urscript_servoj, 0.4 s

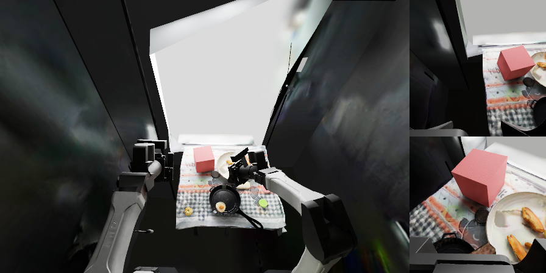R joints 16 103 68 -11 -25 -15, 410 -63 94, 48 59 -65, 70 -71 -12, 45. L joints -1 72 72 -41 1 1, 336 244 247, 75 -2 -66, -3 -100 -1, 74. Camera -47 64 853, 70 1 -72, 2 -100 0
servoj([0.2830, 1.8046, 1.1873, -0.1856, -0.4443, -0.2548]) # right
rq_move(100) # right
servoj([-0.0174, 1.2505, 1.2544, -0.7219, 0.0137, 0.0193]) # left
rq_move(0) # left

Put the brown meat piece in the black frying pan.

servoj([0.2482, 1.6784, 1.0890, -0.3991, -0.7332, -0.6594]) # right
rq_move(119) # right
